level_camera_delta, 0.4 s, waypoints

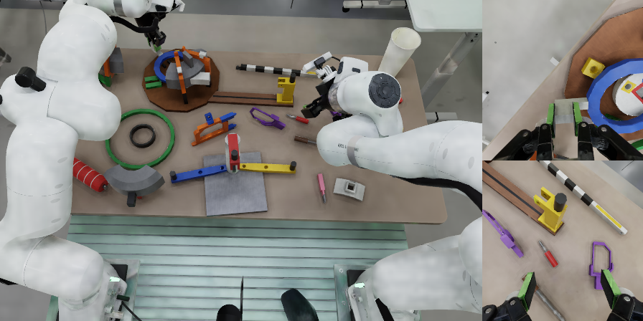R 230 902 630, -18 83 53, 79 -20 58, 82. L -271 972 890, -1 100 1, 67 1 -74, 27. Camera 1036, 1 90 44, 100 -1 0

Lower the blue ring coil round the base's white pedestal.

L512498486502500501473
